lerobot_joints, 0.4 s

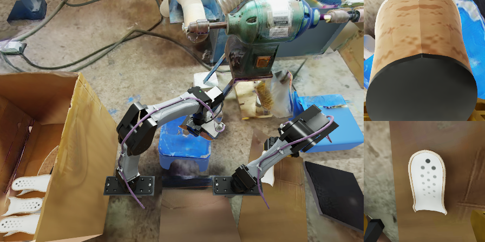R joints -55 118 60 -40 -6 -45, 178 -459 153, 1 18 -98, -19 -97 -18, 93. L joints -52 110 88 -63 2 74, 230 -73 311, 4 -9 -99, -80 59 -9, 50. Camera -182 5 1137, 47 0 -88, 0 -100 0
{"right_j1.pos": -55.4, "right_j2.pos": 118.0, "right_j3.pos": 59.7, "right_j4.pos": -40.0, "right_j5.pos": -6.1, "right_j6.pos": -45.2, "right_grip.pos": 100, "left_j1.pos": -52.0, "left_j2.pos": 109.7, "left_j3.pos": 88.2, "left_j4.pos": -63.1, "left_j5.pos": 1.6, "left_j6.pos": 74.5, "left_grip.pos": 53}

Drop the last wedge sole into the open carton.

{"right_j1.pos": -55.4, "right_j2.pos": 118.0, "right_j3.pos": 59.7, "right_j4.pos": -40.0, "right_j5.pos": -6.1, "right_j6.pos": -45.2, "right_grip.pos": 100, "left_j1.pos": -42.6, "left_j2.pos": 93.2, "left_j3.pos": 89.5, "left_j4.pos": -76.2, "left_j5.pos": -7.0, "left_j6.pos": 76.8, "left_grip.pos": 9}
